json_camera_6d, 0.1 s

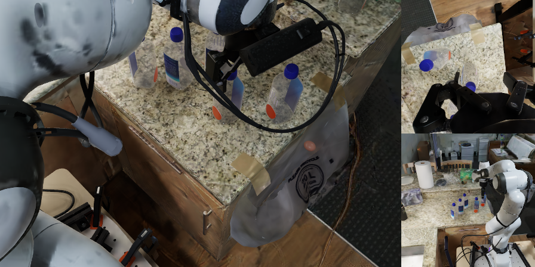R 81 -107 785, 3 51 86, -85 46 -24, 87. Camera 854, 0 -50 -86
{"arm": {"position": [0.081, -0.107, 0.785], "rotation": [0.521, 0.724, -0.452, -0.853, 0.461, -0.245], "gripper": 0.087}}

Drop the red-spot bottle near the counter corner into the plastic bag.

{"arm": {"position": [0.074, -0.127, 0.810], "rotation": [0.621, 0.670, -0.406, -0.783, 0.540, -0.307], "gripper": 0.088}}
